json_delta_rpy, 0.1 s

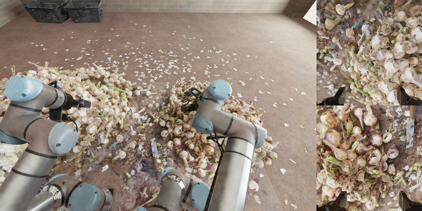R 394 -258 336, 37 9 -92, -5 100 7, 88. L 371 325 416, 49 -1 -87, 1 100 -1, 88. Camera -67 -54 964, 63 -2 -78, -2 -100 1

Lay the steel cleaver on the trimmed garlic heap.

{"right": {"position": {"x": -5.5, "y": 22.2, "z": -24.6}, "rotation": {"roll": 0.1, "pitch": 2.3, "yaw": 0.5}}}
